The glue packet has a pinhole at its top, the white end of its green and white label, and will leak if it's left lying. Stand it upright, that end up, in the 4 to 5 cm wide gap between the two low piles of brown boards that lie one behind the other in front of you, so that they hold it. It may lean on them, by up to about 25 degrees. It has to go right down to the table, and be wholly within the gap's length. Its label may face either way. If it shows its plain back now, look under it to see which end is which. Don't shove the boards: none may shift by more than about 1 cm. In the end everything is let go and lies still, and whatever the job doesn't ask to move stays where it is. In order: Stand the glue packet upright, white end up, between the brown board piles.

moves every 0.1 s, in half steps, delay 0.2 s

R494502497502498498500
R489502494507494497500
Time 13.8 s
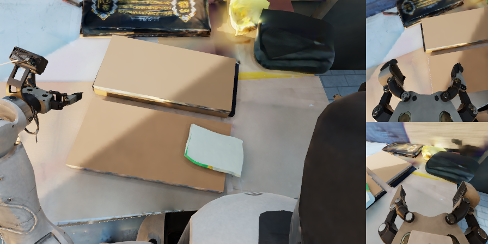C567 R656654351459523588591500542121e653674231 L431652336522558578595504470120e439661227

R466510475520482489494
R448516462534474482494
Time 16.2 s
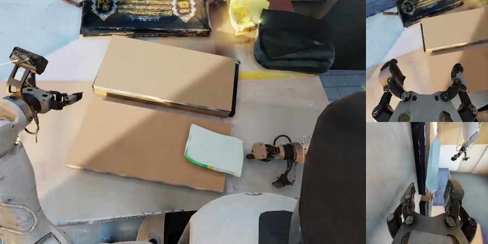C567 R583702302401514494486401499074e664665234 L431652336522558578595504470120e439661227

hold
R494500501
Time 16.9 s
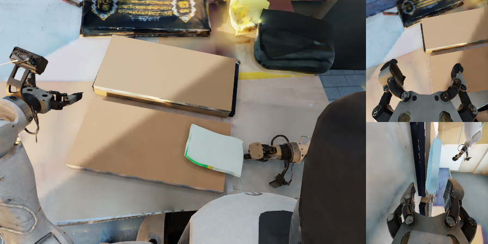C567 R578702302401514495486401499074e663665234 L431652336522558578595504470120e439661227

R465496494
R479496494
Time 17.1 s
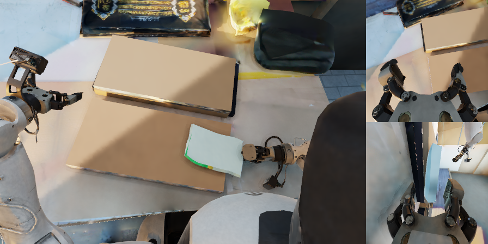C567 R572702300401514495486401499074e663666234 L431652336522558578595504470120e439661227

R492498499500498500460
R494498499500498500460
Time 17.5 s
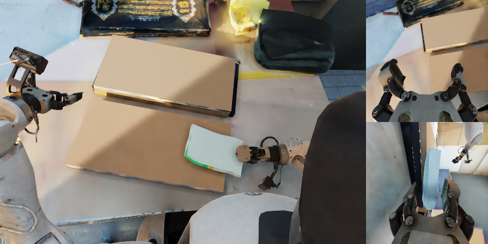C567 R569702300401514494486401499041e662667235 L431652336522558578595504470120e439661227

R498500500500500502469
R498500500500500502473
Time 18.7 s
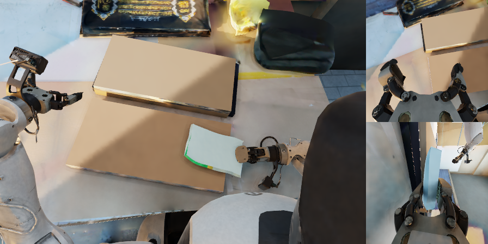C567 R569702300401514494486401499028e662667235 L431652336522558578595504470120e439661227

R480418519494508497490
R466404530489512492490
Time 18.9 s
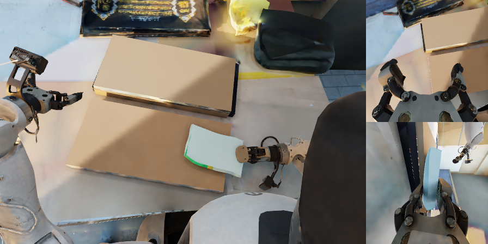C567 R568697300401515495485401502027e664665235 L431652336522558578595504470120e439661227

R452390542485516491490
R444384551482520489490
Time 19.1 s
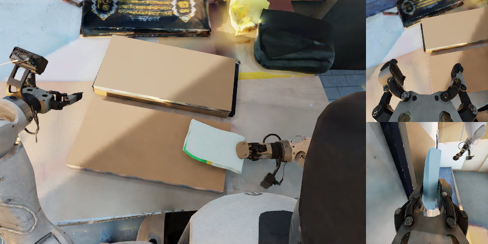C567 R566692302402518498482402507027e665664235 L431652336522558578595504470120e439661227

R440378552484520489490
R436374549484520489490
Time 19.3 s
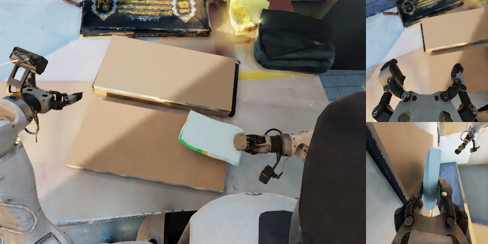C567 R562683307403524503477404517027e665663238 L431652336522558578595504470120e439661227

R436374551484520489490
R436374551483520491490e460484621
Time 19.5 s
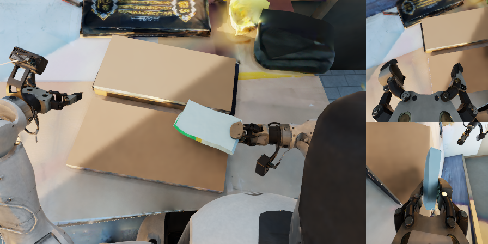C567 R554670314406533510472409532027e660666246 L431652336522558578595504470120e439661227

R436394549480524488490e495422637
R442424548470530476490e492396645
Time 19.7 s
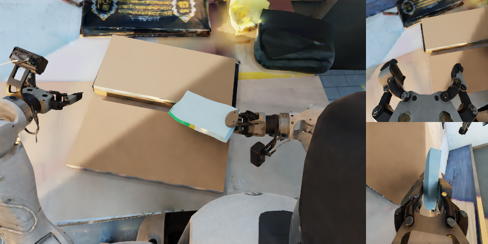C567 R548659319408536515473413541027e656666256 L431652336522558578595504470120e439661227

R444456551459538466490e467394646
R443474555449546458490e442382650
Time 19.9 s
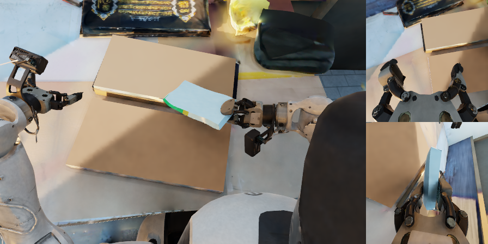C567 R544654322410539518473416547027e655662263 L431652336522558578595504470120e439661227

R441488554440552452490e415370653
R442498550433556445490e391358649
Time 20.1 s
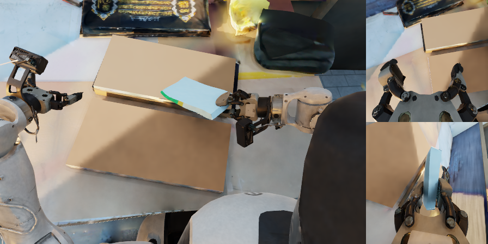C567 R539650327415547523475425561027e652654275 L431652336522558578595504470120e439661227

R445504547429558442490e370348633
R445502543431556443490e356348608
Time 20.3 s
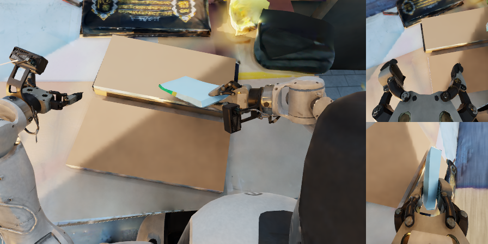C567 R534649333424559525478439577027e644646286 L431652336522558578595504470120e439661227

R448492541442548451490e355364573
R449482546457542466490
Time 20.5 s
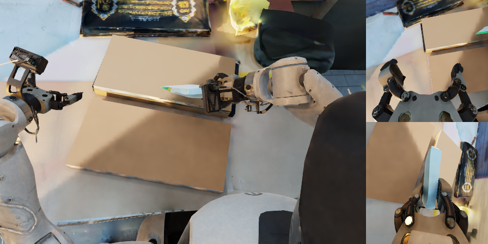C567 R528652336444580519487468594027e631633296 L431652336522558578595504470120e439661227

R460488543464538475490
R463490536465532477490
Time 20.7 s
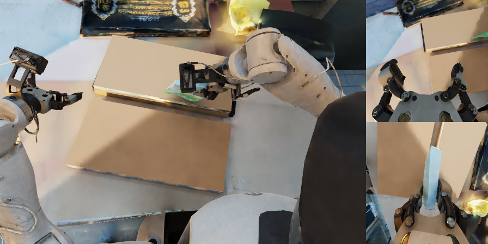C567 R524651339455588514495482598027e620624301 L431652336522558578595504470120e439661227

R480488529481522484490e428414491
R495486526496514491490
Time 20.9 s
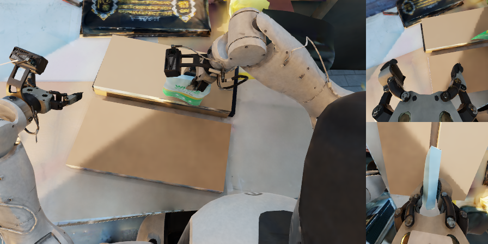C567 R520652342464593505506497600027e609615302 L431652336522558578595504470120e439661227

R500492512498506498490
R498496502
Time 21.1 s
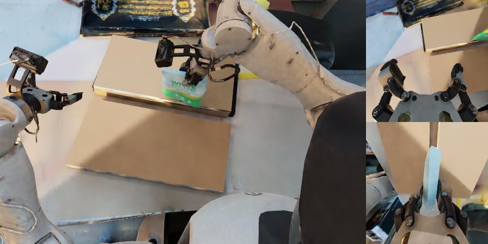C567 R518651345469595502514502599027e601607301 L431652336522558578595504470120e439661227

R498494502
R500494502
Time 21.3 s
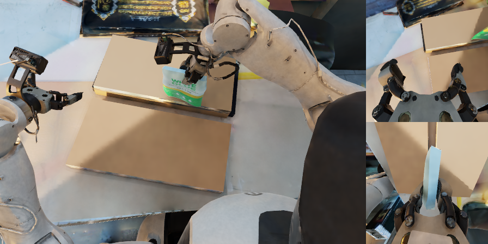C567 R518651345470595502514502599027e600607301 L431652336522558578595504470120e439661227

R500494502
R500494500
R500496500
hold
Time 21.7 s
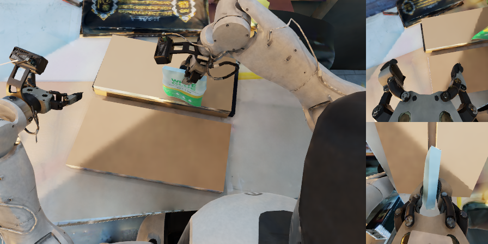C567 R518650345470595502514502599027e600607301 L431652336522558578595504470120e439661227

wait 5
R498500500
R498502502496500501490
R498506502487498502490
R497510504484496501490e471478491
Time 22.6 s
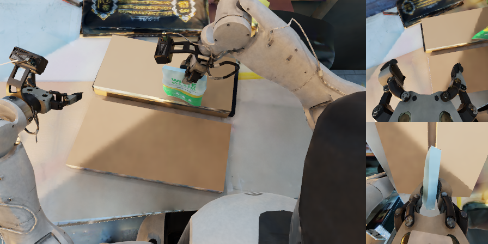C567 R518650345468595501514504599027e600606301 L431652336522558578595504470120e439661227

R501524506490500500490
R502538509496502499490
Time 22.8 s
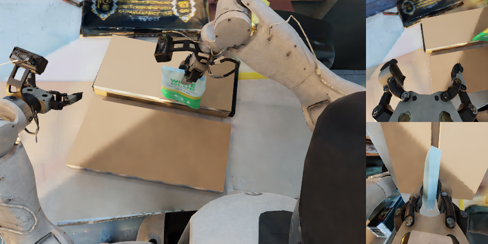C567 R517651345467594493511511599027e598605300 L431652336522558578595504470120e439661227

R504554503
R504562501
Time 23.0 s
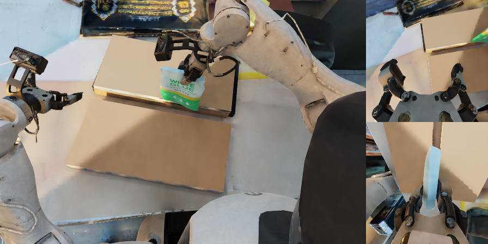C567 R517653346467594492512512599027e597605300 L431652336522558578595504470120e439661227

R504562499e506506501
R502562498e504502501
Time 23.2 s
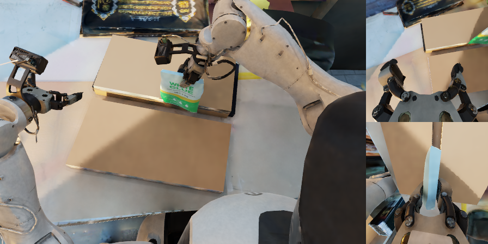C567 R517658346467594492512512599027e597607300 L431652336522558578595504470120e439661227

R508550503
R506540501
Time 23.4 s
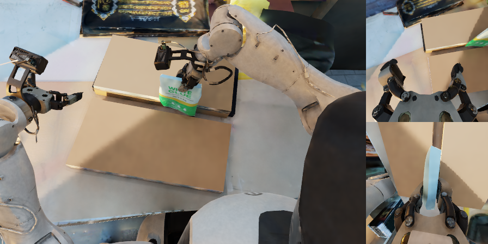C567 R517665346466594492512513598027e598608301 L431652336522558578595504470120e439661227

R502534498
R504530499
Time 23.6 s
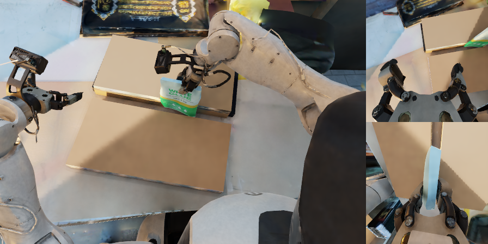C567 R517668346467594492512512598027e598608301 L431652336522558578595504470120e439661227

R504522499
R502516498e496490499
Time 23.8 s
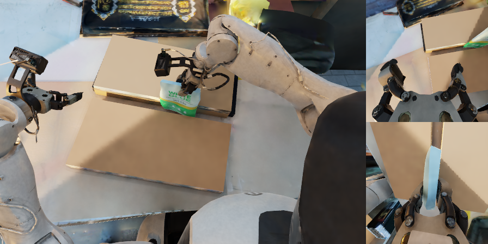C567 R517671346467594492512513598027e598610301 L431652336522558578595504470120e439661227

R502510500e496486497
R504504501
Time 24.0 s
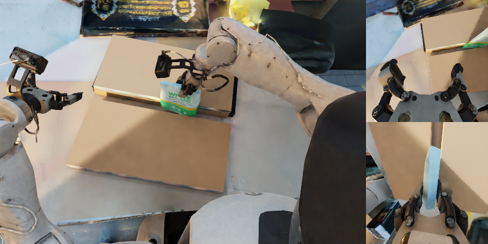C567 R517673346466594492512513598027e598609301 L431652336522558578595504470120e439661227

hold
hold
